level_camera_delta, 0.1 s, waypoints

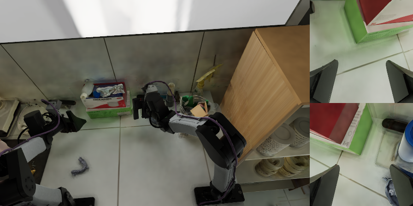R -82 794 493, -54 45 71, 84 29 45, 87. L -393 807 433, 39 44 81, 90 -37 -23, 86. Camera 893, -1 83 55, 100 2 0

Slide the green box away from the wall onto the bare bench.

R488509499500498503500 L501492516508500494501
